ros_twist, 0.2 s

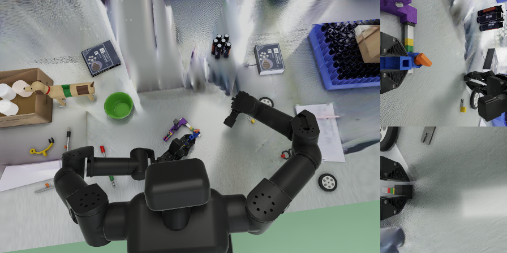R 538 -325 20, 35 -23 -91, 56 83 0, 23. L 345 -54 45, 62 -60 -50, -70 -72 -1, 20. Camera 43 -41 1224, 30 -1 -96, -4 -100 -1

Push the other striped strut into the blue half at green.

right_twist: {linear: {x: -0.002, y: 0.002, z: 0.038}, angular: {x: 0.00, y: 0.00, z: 0.01}}
right_gripper: {position: 0.000}
left_twist: {linear: {x: 0.000, y: 0.000, z: 0.000}, angular: {x: 0.00, y: 0.00, z: 0.00}}
left_gripper: {position: 0.000}
